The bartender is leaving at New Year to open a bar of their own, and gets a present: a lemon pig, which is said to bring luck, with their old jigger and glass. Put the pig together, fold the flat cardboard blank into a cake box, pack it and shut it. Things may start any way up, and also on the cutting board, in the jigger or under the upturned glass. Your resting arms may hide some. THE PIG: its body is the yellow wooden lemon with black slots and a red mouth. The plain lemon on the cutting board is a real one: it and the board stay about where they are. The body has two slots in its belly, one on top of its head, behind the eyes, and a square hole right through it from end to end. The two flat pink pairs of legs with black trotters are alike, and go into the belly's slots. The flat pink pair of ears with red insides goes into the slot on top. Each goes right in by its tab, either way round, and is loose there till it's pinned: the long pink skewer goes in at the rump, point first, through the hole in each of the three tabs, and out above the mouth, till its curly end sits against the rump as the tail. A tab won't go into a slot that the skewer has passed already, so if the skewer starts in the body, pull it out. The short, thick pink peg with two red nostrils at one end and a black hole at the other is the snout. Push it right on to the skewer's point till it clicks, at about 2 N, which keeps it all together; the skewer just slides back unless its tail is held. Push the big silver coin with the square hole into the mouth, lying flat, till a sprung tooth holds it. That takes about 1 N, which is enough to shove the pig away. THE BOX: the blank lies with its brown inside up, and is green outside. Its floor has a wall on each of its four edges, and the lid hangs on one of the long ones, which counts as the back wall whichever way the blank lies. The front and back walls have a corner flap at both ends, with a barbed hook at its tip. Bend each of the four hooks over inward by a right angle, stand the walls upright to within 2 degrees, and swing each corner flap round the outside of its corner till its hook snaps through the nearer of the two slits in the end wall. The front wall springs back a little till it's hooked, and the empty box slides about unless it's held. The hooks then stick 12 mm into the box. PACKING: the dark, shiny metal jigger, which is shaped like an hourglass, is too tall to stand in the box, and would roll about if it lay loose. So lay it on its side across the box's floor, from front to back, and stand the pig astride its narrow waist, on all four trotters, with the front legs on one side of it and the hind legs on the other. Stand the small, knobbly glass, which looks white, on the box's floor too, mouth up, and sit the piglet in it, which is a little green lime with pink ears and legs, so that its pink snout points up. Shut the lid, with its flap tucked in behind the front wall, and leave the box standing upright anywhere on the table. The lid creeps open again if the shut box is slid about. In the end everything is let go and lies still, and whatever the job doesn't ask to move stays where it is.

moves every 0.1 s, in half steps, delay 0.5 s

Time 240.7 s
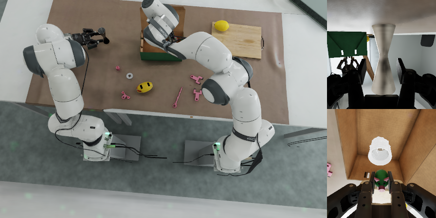C575 R519766427539592507485499599026e564689328 L407782444592523531469500595053e394683352

R502500497 L517520507497500505500
R502502497 L513520506497498505500
R502502497 L508520506497498505500
R502502497 L507520505497498505500
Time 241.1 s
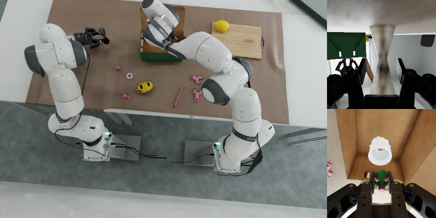C575 R519766427539592507485499599026e564689328 L410782446592523531468499595053e395683353

R502502497 L505520503497498505500
L505520503497498505500
L506518502
L504512501
